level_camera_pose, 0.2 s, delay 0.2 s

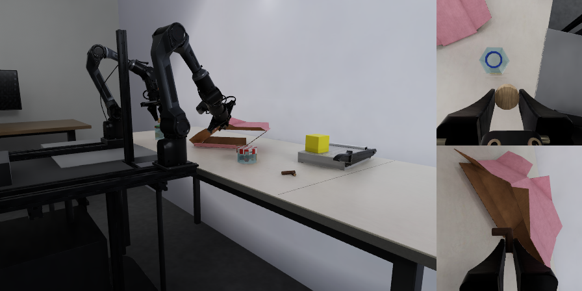R 24 148 1271, 17 60 78, 62 -68 39, 11. L -291 132 1494, 24 94 -24, -71 0 -71, 33. Camera 271, 0 18 98, 100 1 0
R506537568517560578562432539011 L427533623524594476429500429033

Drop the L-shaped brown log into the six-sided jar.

R493534576502556583534422552001 L427533623524594476429500429000
